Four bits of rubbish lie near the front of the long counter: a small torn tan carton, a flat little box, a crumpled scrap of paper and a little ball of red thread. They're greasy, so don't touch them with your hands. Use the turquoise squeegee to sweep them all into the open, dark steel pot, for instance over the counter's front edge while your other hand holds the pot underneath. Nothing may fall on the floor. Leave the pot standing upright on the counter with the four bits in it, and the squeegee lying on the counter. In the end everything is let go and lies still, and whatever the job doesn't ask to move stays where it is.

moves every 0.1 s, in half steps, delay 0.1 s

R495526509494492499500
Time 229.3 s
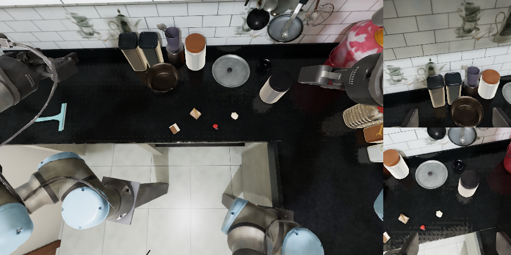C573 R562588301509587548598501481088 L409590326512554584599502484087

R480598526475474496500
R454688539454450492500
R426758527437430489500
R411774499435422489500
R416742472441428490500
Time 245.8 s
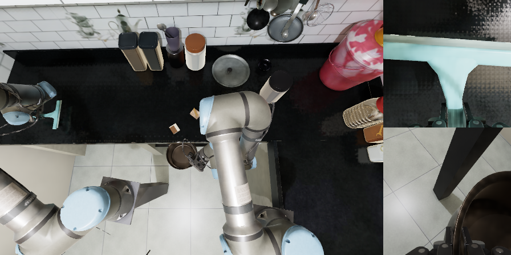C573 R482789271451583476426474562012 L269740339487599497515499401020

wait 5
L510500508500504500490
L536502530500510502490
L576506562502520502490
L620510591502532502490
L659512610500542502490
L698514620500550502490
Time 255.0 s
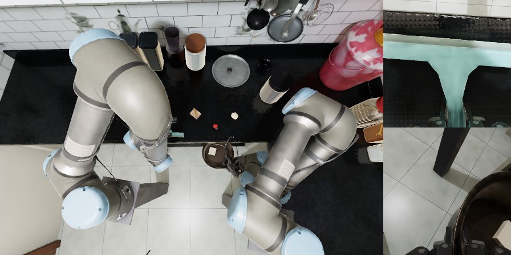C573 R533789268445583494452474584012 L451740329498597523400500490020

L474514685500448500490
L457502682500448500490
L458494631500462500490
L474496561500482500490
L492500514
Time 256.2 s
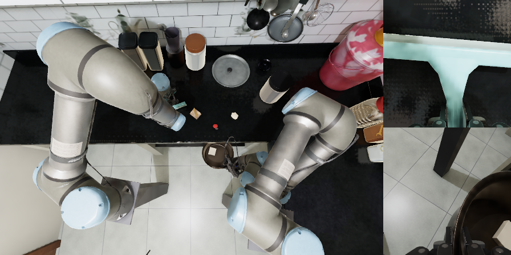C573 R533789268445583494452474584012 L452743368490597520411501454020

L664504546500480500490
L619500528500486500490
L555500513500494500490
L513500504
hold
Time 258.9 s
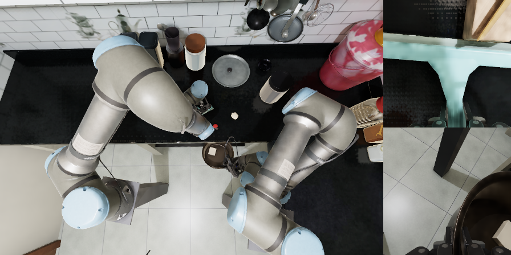C573 R533789268445583494452474584012 L488749358488598518417500444020

L518496476
L518494476
L518494476
L519496472
L516496477
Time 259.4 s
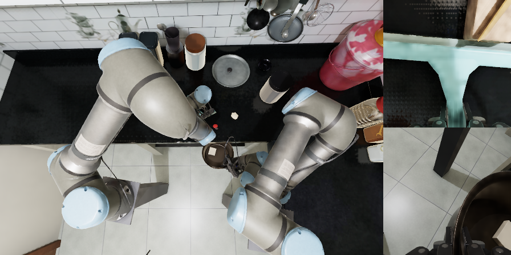C573 R533789268445583494452474584012 L492749352488598518417500444020

L516496475
L518494476
L519496472
L518496476
L518496475
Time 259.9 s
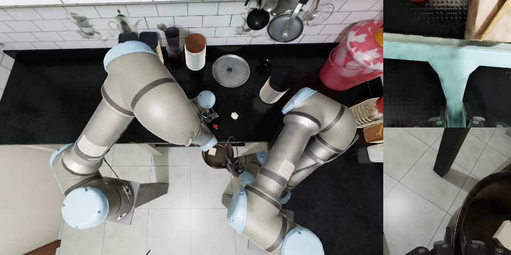C573 R533789268445583494452474584012 L495749346488598518417500444020

L518494476
L519494472
L518496476
L518496475
L518496476
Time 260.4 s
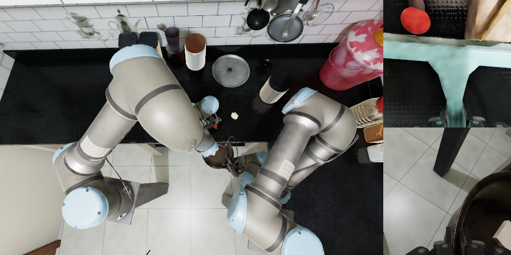C573 R533789268445583494452474584012 L499749340488598518417500444020

L518496473
L518496476
L518496475
L518494475
L518496473
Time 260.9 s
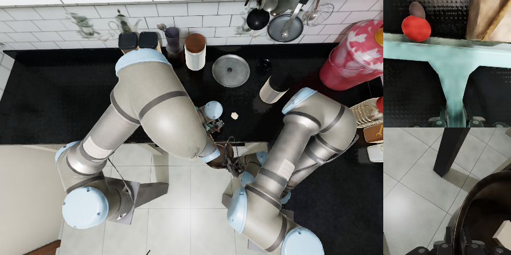C573 R533789268445583494452474584012 L502749334488598519417500444020

L516496477
L518496475
L518496473
L519496472
L516496475
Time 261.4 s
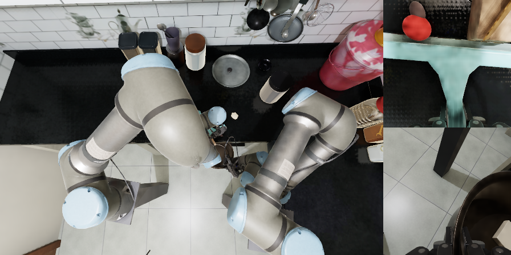C573 R533789268445583494452474584012 L506749328488598519417500444020

L516496475
L518496473
L519496472
L516496475
L516496475
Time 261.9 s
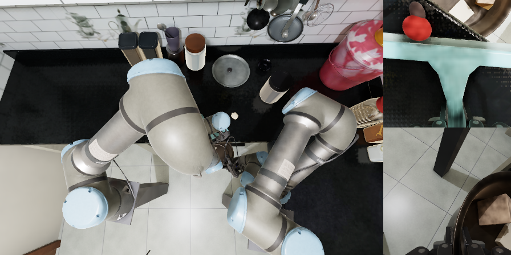C573 R533789268445583494452474584012 L509749322488597519417500444020

L518498473
L519496470
L518496475
L516496475
L518498475
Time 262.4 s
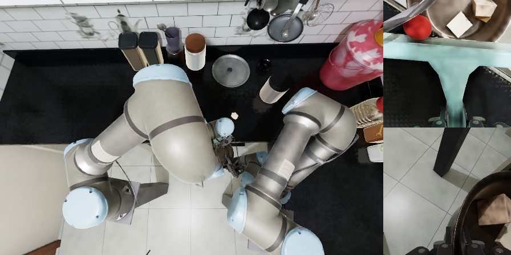C573 R533789268445583494452474584012 L513749316488597519417500444020

L519496472
L518496475
L501456504
L481418532
L471386554
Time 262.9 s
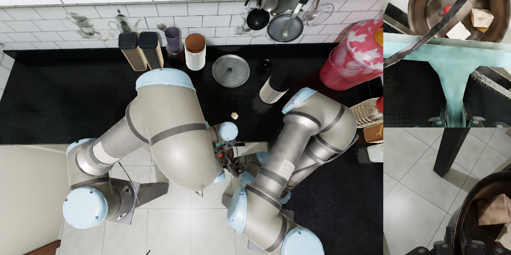C573 R533789268445583494452474584012 L515746312488597519417500444020

L471388554
L482428536
L493468516
hold
hold
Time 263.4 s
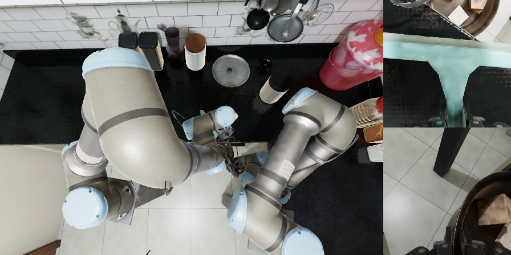C573 R533789268445583494452474584012 L510729320488598519417501444020

L505500503
L518502509500506500490
L536506522498516500490
L555510533496524501490
L569512545496530501490
L581514555496536499490
L588516564496542499490
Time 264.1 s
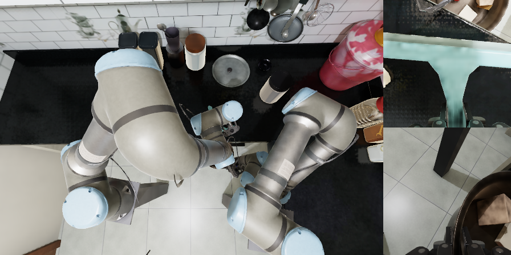C573 R533789268445583494452474584012 L521731327491598519409500458020

L592518571496546499490
L594520575498550498490
L591520581498550498490
L590518584500550498490
L582516583502550500490
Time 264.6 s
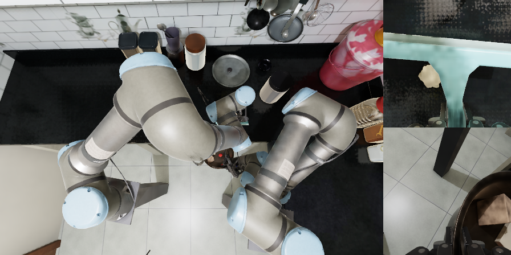C573 R533789268445583494452474584012 L543735344500598518400500495020

L575516580504550499490
L566516576504546499490
L557514571504542499490
L548510563504536499490
L538508552504530499490
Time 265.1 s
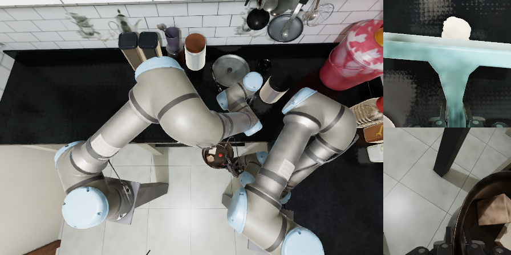C573 R533789268445583494452474584012 L559738362507598520405501531020

L527506538502522500490
L514506524502514500490
L506502511
hold
hold
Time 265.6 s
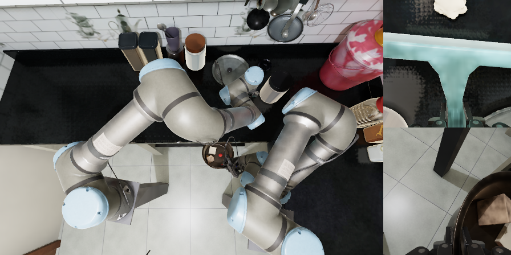C573 R533789268445583494452474584012 L563739368510597520410500544020

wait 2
L500512500
L500524500
L500532500
L500532500
L500532500
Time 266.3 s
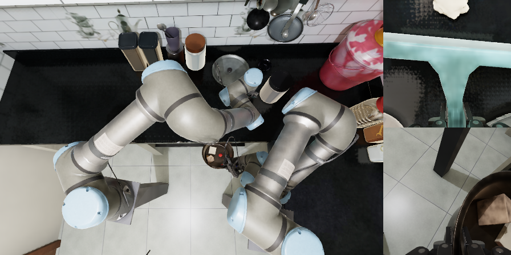C573 R533789268445583494452474584012 L563743368510597520410500544020

L500530500
L497524494
L494520487
L488512478
L485506472
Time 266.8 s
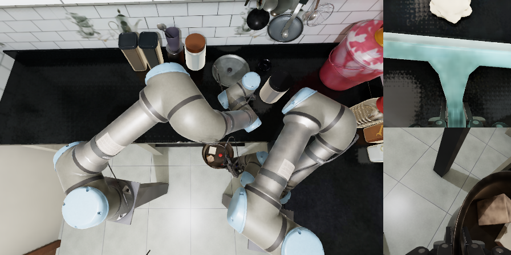C573 R533789268445583494452474584012 L563749367511597520410501544020

L483498471
L487494474
L487494474
L487494474
L487494472
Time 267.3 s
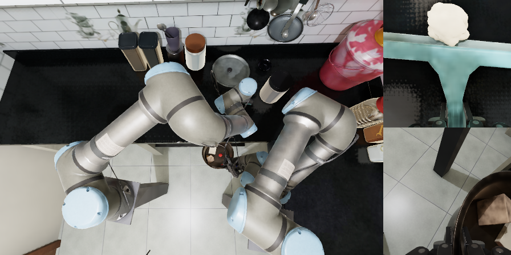C573 R533789268445583494452474584012 L558750361510597520410500544020

L489494473
L489494471
L487494472
L487494472
L487494474
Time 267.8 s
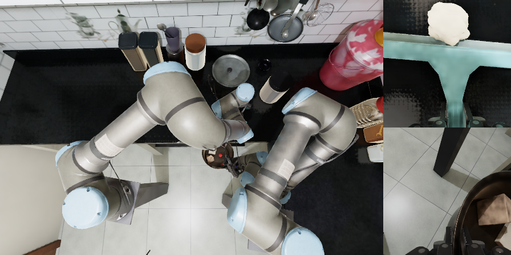C573 R533789268445583494452474584012 L555750354510597520410500544020

L487494474
L487496472
L487496472
L487494474
L487494474
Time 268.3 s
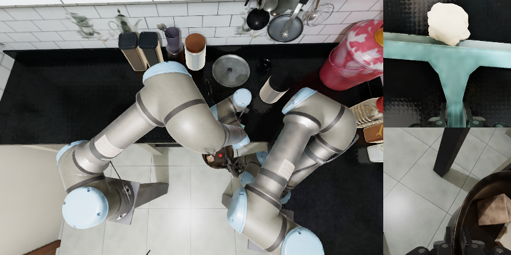C573 R533789268445583494452474584012 L551750348510597520410500544020

L487494472
L487496470
L487494474
L487494474
L487494474
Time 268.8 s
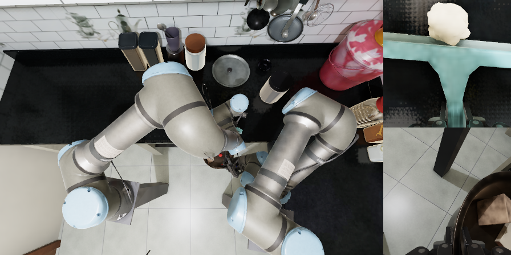C573 R533789268445583494452474584012 L548750342510597520410500544020

L487496472
L487496474
L487496472
L487494472
L487494470
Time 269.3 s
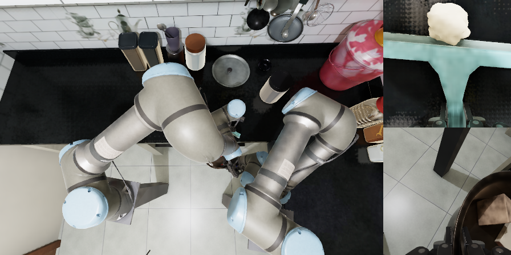C573 R533789268445583494452474584012 L544750336510597520410500544020

L487494474
L487496474
L487496474
L487496472
L487494472
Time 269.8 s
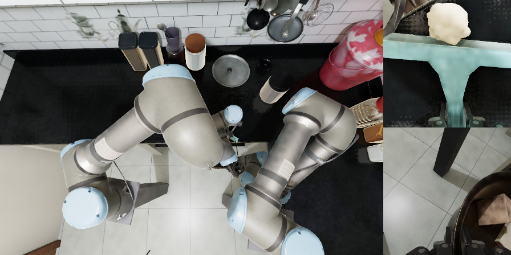C573 R533789268445583494452474584012 L541750330510597520410500544020

L487494472
L487496472
L487496472
L487496474
L487494474
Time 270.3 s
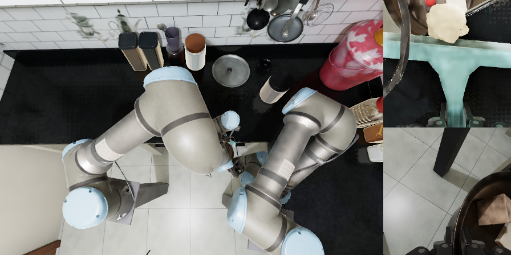C573 R533789268445583494452474584012 L537749323510597520410500544020

L485496472
L485496472
L487496474
L493496483
L513460516
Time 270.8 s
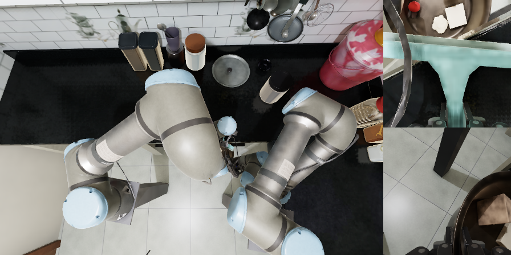C573 R533789268445583494452474584012 L534749317510597520410500544020

L531424547
L528432544
L511470518
hold
hold
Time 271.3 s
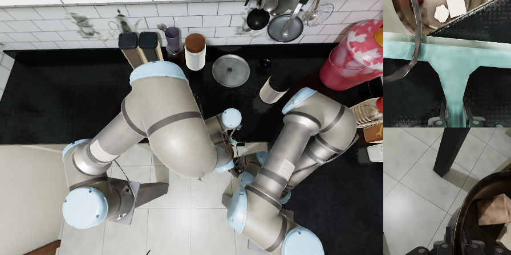C573 R533789268445583494452474584012 L537740323510597520410500544020

L490502524498500502490
L464510584495500505490
L424520658491500506490
L389530698489500506490
L379528688489500506490
L405520630492500503490
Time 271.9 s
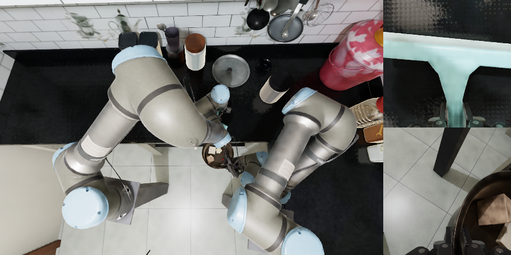C573 R533789268445583494452474584012 L523743351507599515410500544020

L452510559
L486506515
hold
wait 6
R509500492500486500490
R518500485500472500490
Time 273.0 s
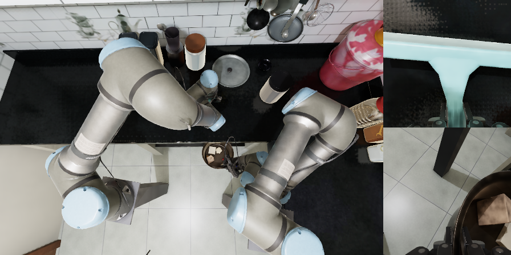C573 R533789268445583493451474583012 L514745363506599512410500544020

R525500481502460498490
R525500481502460498490
R525500481502460500490
R525500481500460500490
R525500481500460500490
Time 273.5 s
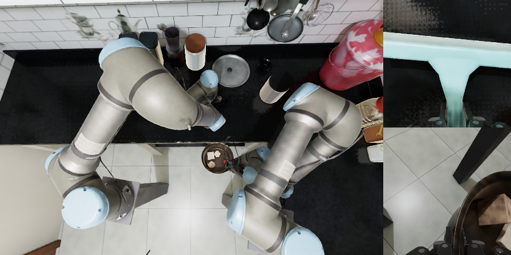C573 R537789263449584478429474565012 L514745363506599512410500544020

R525500481500460500490
R525500481500460500490
R525500483500460500490
R522486486502468500490
R517472491502476500490
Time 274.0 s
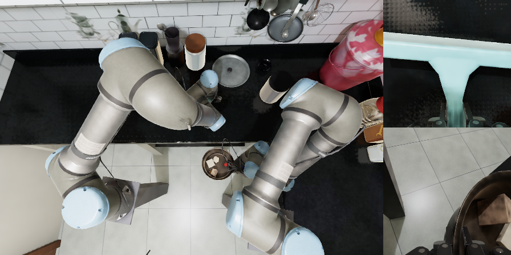C573 R543789259459583463412474540012 L514745363506599512410500544020

R507428495500488500490
R504398499
R502374502
R502376502
R502376502
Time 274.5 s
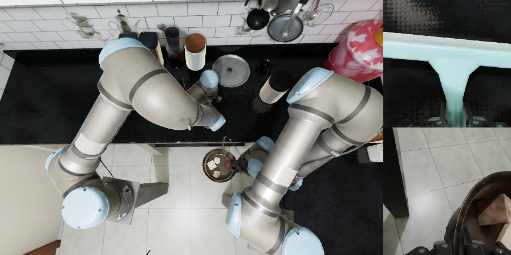C573 R544770258461583460409474533012 L514745363506599512410500544020

R500376502
R502376502
R502376502
R502376502
R500376502
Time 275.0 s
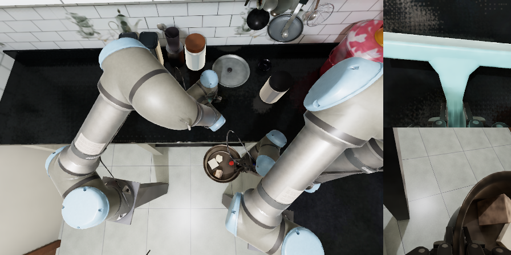C573 R544741258461583460409474533012 L514745363506599512410500544020

R500422500
R500468500
hold
hold
hold
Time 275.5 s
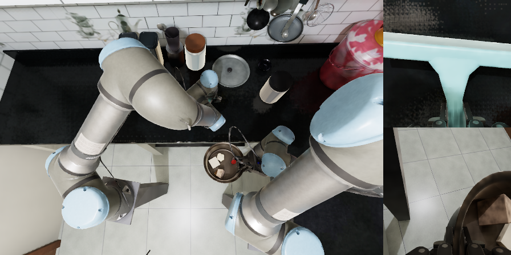C573 R544729258462583460409474533012 L514745363506599512410500544020

R509502517500504500490
R531508562500514500490
R564514623502526498490
R597516672502536498490
R619512694500542500490
R632504694500544502490
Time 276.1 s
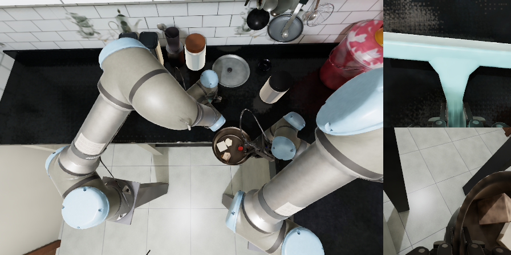C573 R557731281456584468416475548012 L514745363506599512410500544020

R628496674500542500490
R610490639500534500490
R574492588498522500490
R533496537500510502490
R507500507
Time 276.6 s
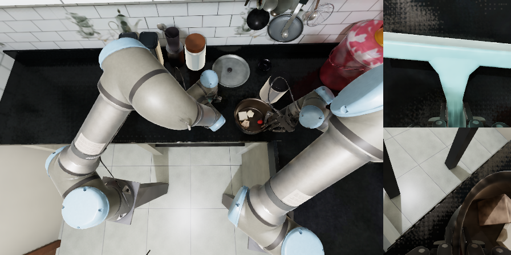C573 R581730313449584480431474568012 L514745363506599512410500544020

hold
hold
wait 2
R502510502 L500504500
R502522502 L500510500
R500534500 L500514500
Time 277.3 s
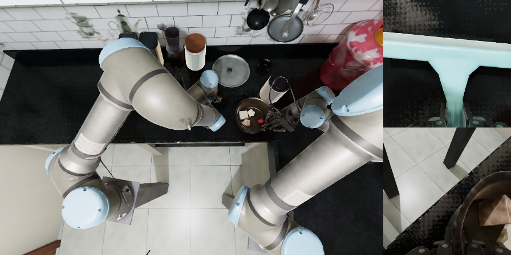C573 R581731314449584481432474568012 L514746363506599512410500544020

R498532498 L500514500
R498530498 L500514500
R500528500 L502514500
R500524500 L502512502
R500520500 L502510502
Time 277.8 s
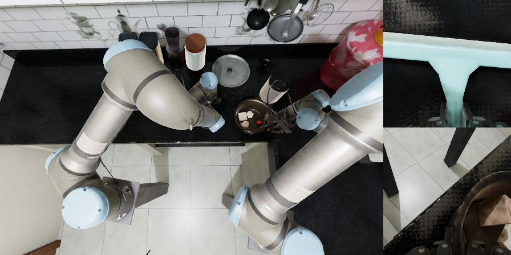C573 R582737314449584481432474568012 L514749362506599512410500544020

R498514498 L500506500
R500512498 L500504500
R500506498
R500504498
R498502498498500500521 L500502500500500500521
